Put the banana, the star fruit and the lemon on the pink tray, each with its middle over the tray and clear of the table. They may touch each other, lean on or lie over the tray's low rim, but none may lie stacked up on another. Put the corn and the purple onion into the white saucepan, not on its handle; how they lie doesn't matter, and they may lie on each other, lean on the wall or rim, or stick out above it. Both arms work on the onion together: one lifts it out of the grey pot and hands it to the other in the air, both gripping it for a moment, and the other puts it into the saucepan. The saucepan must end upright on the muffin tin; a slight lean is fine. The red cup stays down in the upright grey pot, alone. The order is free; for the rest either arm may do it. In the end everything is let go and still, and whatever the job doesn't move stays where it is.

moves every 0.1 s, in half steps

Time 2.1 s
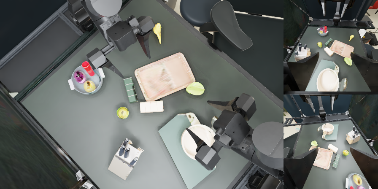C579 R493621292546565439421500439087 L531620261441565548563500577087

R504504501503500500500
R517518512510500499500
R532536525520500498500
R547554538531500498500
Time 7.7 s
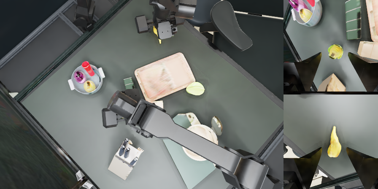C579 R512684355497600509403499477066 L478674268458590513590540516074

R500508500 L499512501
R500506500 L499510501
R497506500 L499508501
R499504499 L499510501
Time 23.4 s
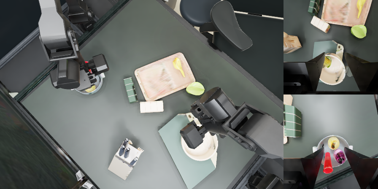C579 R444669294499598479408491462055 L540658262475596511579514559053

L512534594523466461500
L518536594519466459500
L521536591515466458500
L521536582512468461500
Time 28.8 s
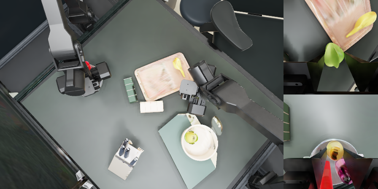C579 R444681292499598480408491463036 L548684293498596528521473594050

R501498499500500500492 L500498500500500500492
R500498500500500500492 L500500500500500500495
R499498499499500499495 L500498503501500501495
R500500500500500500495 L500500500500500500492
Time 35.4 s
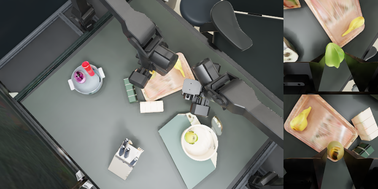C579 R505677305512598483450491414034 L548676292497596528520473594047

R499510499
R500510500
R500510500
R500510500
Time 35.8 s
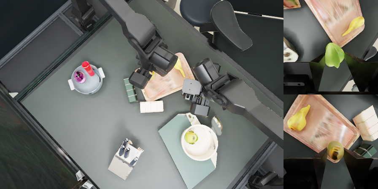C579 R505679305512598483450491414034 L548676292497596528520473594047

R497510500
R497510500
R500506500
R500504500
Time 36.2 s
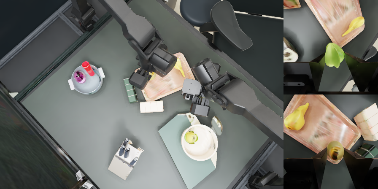C579 R505680305512598483450491414034 L548676292497596528520473594047

hold
hold
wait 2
R500500500500500500525
R500500500500500500525
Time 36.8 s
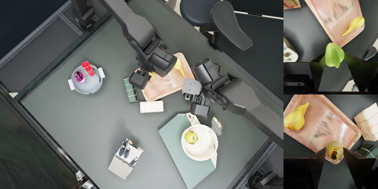C579 R505680305512598483450491414053 L548676292497596528520473594047

R499500501500500500515
hold
hold
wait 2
R501488499
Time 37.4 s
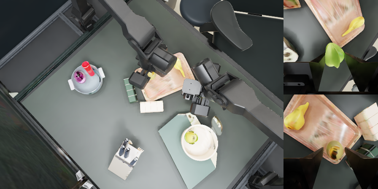C579 R505680305512598483450491414057 L548676292497596528520473594047

R501476499
R501468499
R499470501
R497472500
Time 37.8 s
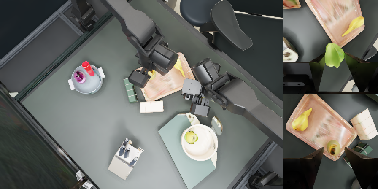C579 R505675305512598483450491414057 L548676292497596528520473594047

R499468499
R500470500
R500470500
R500478500
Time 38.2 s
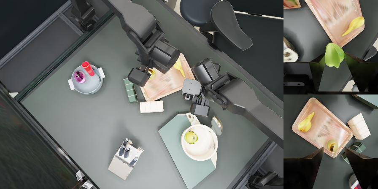C579 R505669305512598483450491414057 L548676292497596528520473594047

R500490500
hold
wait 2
R494502497
R485500490501498504500
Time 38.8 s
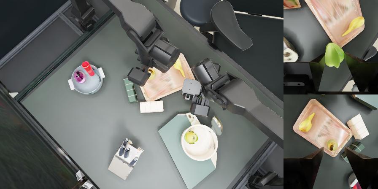C579 R504668305512598483450491414057 L548676292497596528520473594047

R468502481503496506500
R452502474504492507500
R437504469506492509500
R424502467507490510500
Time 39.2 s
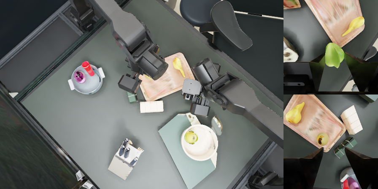C579 R494669299507599486454491411057 L548676292497596528520473594047

R413502467508488511500
R403500471510486510500
R397498477513486507500
R394500485514486506500
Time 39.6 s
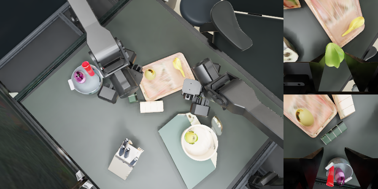C579 R474668294502600494463496407057 L548676292497596528520473594047

R394500491514486503500
R395498498514486500500
R398498507514486497500
R405498514513486496500
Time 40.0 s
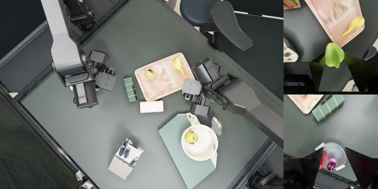C579 R453668294503600505472505404057 L548676292497596528520473594047

R415496518511486495500
R425494523510488493500
R435496521510490493500
R446496522507492493500
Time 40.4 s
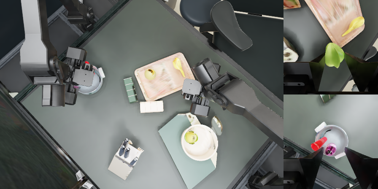C579 R439667298507599512480513403057 L548676292497596528520473594047

R457496519504492493500
R470496515503494494500
R483498508
R494500506
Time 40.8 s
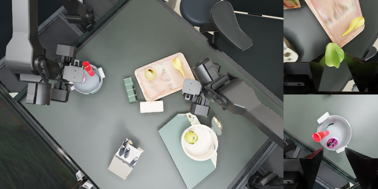C579 R433666300509599514484515402057 L548676292497596528520473594047

hold
hold
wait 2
L496498501500504500500
L484496507500510503500
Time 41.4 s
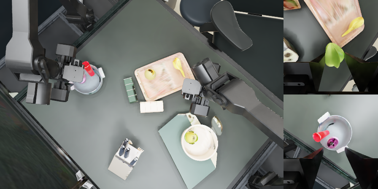C579 R433666300509599514484515402057 L548676292498596528522473594047

L470494518501518504500
L454494522501526504500
L443494524501534504500
L434496524503538506500
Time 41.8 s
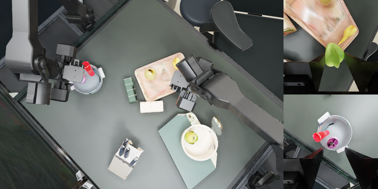C579 R433666300509599514484515402057 L538675296501595530540472587047

L432496521504538507500
L432498516506536509500
L439502512506534509500
L446502508504530507500
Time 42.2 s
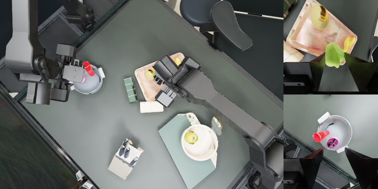C579 R433666300509599514484515402057 L525675299504594533561472574047

L460504505504524504500
L476502504503514503500
L490502501501506501500
hold
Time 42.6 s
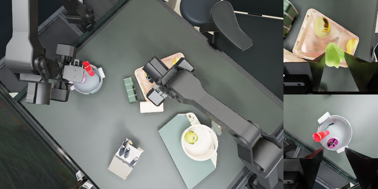C579 R433666300509599514484515402057 L520676300506594534568471567047

hold
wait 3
R500510500 L500506500
R501518501 L500510500
R503520503 L501514499
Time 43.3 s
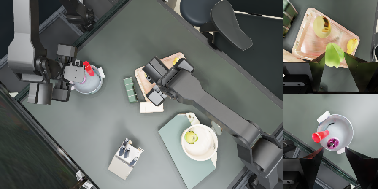C579 R434668301509599514484515402057 L520677300506594534568471567047

R503518503 L501512499
R504516501 L500512500
R501516501 L501510501
R503516503 L501508501
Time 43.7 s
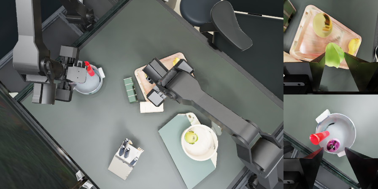C579 R434672301509599514484515402057 L520679300505594535568471567047

R501514501 L500508500
R501512501 L500508500
R501510501 L500508500
R501510501 L500506500
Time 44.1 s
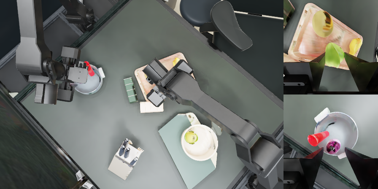C579 R434674301509599514484515402057 L520680300505594534568471567047

R501510501 L500508500
R501510501 L501508501
R501510501 L500508500
R501510501 L500506500
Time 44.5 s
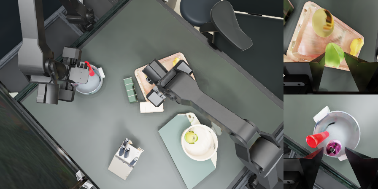C579 R435675302509599514484515402057 L520681300505594534568471567047

R503510500 L501506499
R503510503 L500506500
R503510503 L499506499
R500510500 L501506501
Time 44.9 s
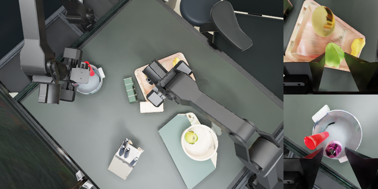C579 R435677302509599513484514402057 L520682300506594534568471567047

R501508501 L503506500
R501506504 L503504500
R503506503 L501504501
R501504501
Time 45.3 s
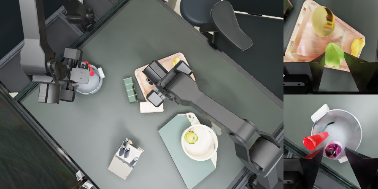C579 R435677301509599512484514402057 L520682300505594535568471567047

R501504504 L501504499
R501506504
R501506504
R501506504
R501504504
R501506504
R501506504
R501504504
R501504504
R503506503
R501504501504500499460 L500500500500500500527
R501504504504498499460 L500500500500500500527
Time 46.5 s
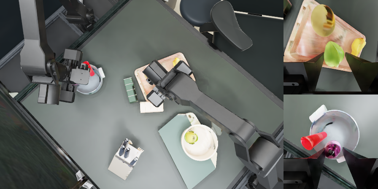C579 R435677301509599512484514402036 L521683300506594534568471567067

R500506503501500499460 L499500501500500500516
R500502503501500499472
R501502501500500500472 L499496501
R501502501501500501472 L499496501
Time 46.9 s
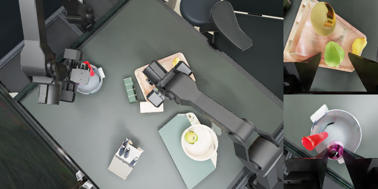C579 R435678301510599513484514402029 L521683300506594534568471567074

R500502503
R501490501 L497492500
R503480503 L499486499
R504472501 L499484499
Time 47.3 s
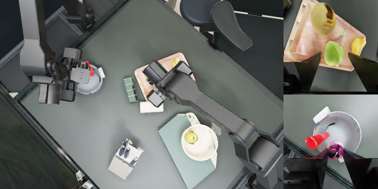C579 R435675302509599514484515402029 L521682300506594534568471567074

R503470497 L497484500
R503472497 L497484500
R503476497 L497484500
R503480500 L499486499
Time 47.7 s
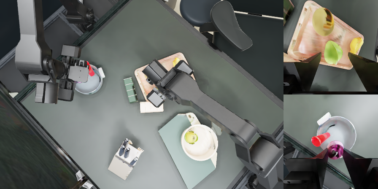C579 R436670301509599514484515402029 L521680299506594534568471567074

R503482500 L499488499
R501482499 L497488500
R501482499 L499488501
R503486500 L497490500
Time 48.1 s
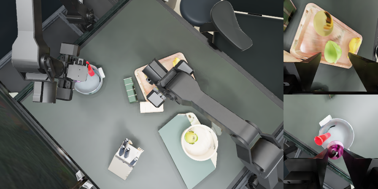C579 R436667301509599514484515402029 L521679299506594534568471567074

R503488500 L499490499
R501488499 L499490501
R501488499 L499490501
R501488499 L499490501
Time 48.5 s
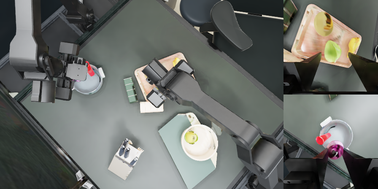C579 R436664301509599514484515402029 L521678299506594534568471567074

R501490501 L500492500
R501490499 L497490500
R501492499 L499492501
R501492499 L499490501
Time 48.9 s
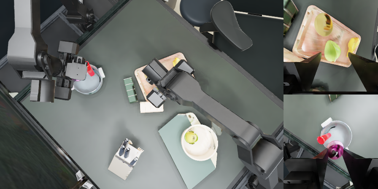C579 R437663301509599514484515402029 L521677299506594534568471567074

R501490499 L500492500
R501490499 L497492500
R501490501 L499492501
R500490500 L497490500
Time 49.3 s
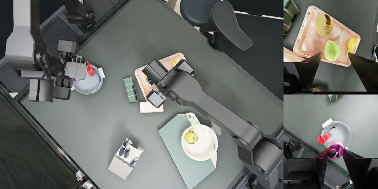C579 R437661301509599514484515402029 L521676298506594534568471567074

R501492499 L499492501
L499492501
L500492503
L500496503
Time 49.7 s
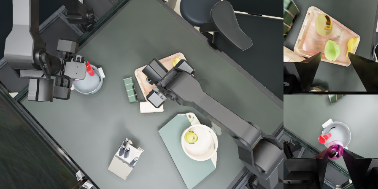C579 R437660301509599514484515402029 L521676298506594534568471567074

L499496501
L499496501
L499496501
L497494503
L499494501
L499496501
hold
L499496501
L499496501
L499496501
L496484501503502506500
L487450498505504517500
L478406491511508531500
L473364481515512547500
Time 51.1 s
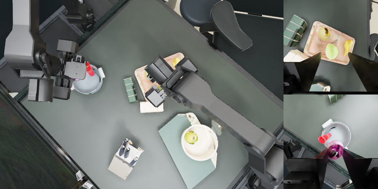C579 R437660301509599514484515402029 L518663298494592539575478563074

L475332471516512557500
L482312459516510565500
L494306445514508567500
L505308434513506565500
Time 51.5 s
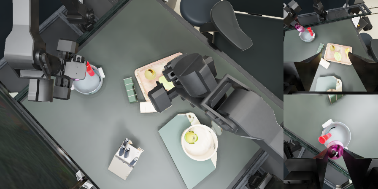C579 R437660301509599514484515402029 L515625289459576550583507555074

L517324428509504561500
L524352433508500551500
L522390442505498540500
L516432462504498524500
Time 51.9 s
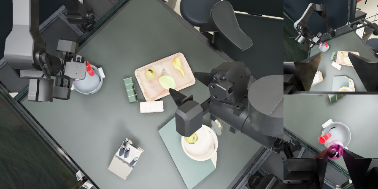C579 R437660301509599514484515402029 L519597277438556554577531556074

L507474485501500510500
hold
hold
hold
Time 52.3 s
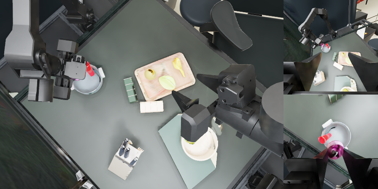C579 R437660301509599514484515402029 L519596276437555554576533555074

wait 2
R500500497499500499490
R504502490494496500490
R512504480487492501490
R516506471480490502490
R523506464474488502490
